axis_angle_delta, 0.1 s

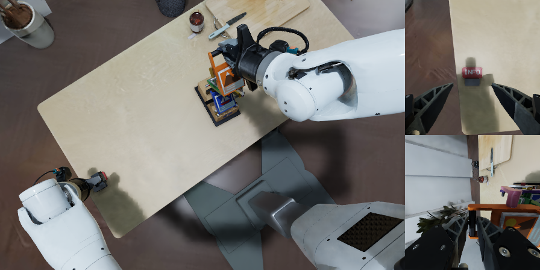R 526 17 374, 79 12 -61, -61 4 -79, 12. L 473 543 82, 16 -1 -99, -3 -100 0, 78. Camera 304 207 903, 14 -9 -99, -52 -85 0

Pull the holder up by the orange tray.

right position: 0.2 -0.1 -0.4; rotation: 0.28 0.96 0.02 1.0; gripper: 0.0
left position: 0.0 0.0 0.0; rotation: 0.03 -0.48 -0.88 0.1; gripper: 7.9
